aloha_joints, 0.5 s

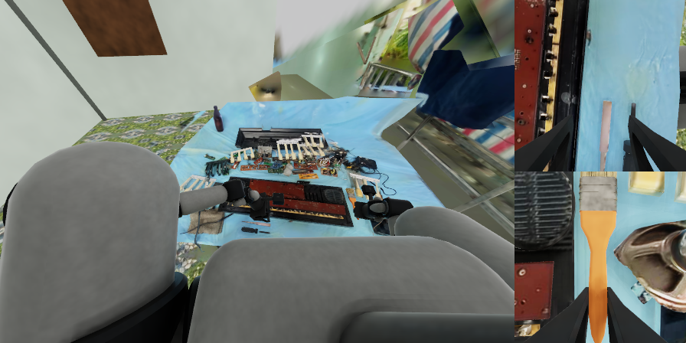R joints 28 27 31 -125 21 71 -12, 389 -415 40, 46 -10 -88, -21 -98 1, 16. L joints -29 47 -65 -118 0 37 -43, 357 11 79, -8 -47 -88, -100 8 5, 51. Torso joints 600. Base. Camera 62 59 662, 69 -1 -72, -1 -100 0
[-0.500, 0.823, -1.143, -2.052, -0.006, 0.649, -0.750, 0.57, 0.490, 0.471, 0.541, -2.184, 0.362, 1.239, -0.201, 0.18, 0.600, 0.000, 0.000, 0.000]

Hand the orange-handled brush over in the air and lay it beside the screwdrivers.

[-0.434, 0.894, -0.977, -2.039, 0.202, 0.514, -0.796, 0.58, 0.504, 0.476, 0.608, -2.319, 0.455, 1.335, -0.279, 0.00, 0.600, 0.000, 0.000, 0.000]
